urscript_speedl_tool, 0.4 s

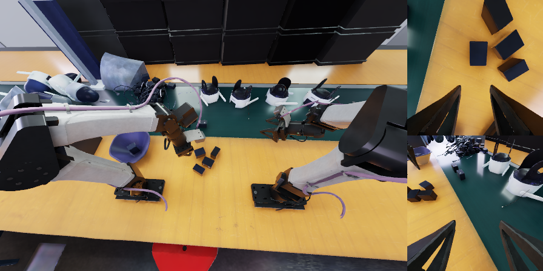R 280 479 359, -71 51 48, 56 0 83, 72. L -89 514 260, 18 98 3, 39 -4 -92, 48. Camera 594, -2 84 55, 100 3 0

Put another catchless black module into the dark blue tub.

speedl(in_tool([0.000, 0.000, 0.000, 0.00, 0.00, 0.00]), a=5) # right
rq_move(48) # right
speedl(in_tool([0.032, 0.018, 0.022, -0.01, 0.02, 0.03]), a=5) # left
rq_move(116) # left
